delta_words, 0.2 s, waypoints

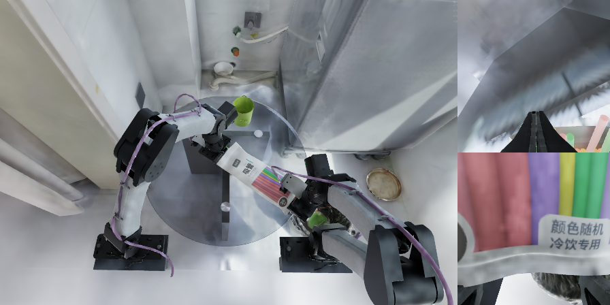R 252 838 240, -10 99 10, 63 -1 78, 71. L -24 845 408, 8 100 -5, 58 -1 81, 0. Camera 859, 2 89 45, 100 -2 0

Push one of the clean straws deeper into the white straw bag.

R tipaway 0 close 1 L left 22 up 7 away 8 tipnear 2 cw 1 tipleft 1
